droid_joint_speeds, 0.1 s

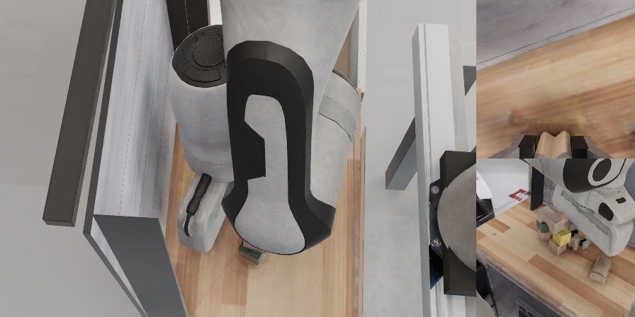R joints -16 27 10 -161 5 184 50, 319 -24 21, -5 8 -100, -30 -95 -6, 25. Camera 285 271 833, 3 -38 -92, -100 -8 0

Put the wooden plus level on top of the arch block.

[-0.08, -0.45, 0.11, -0.13, 0.01, -0.30, 0.03, 0.71]
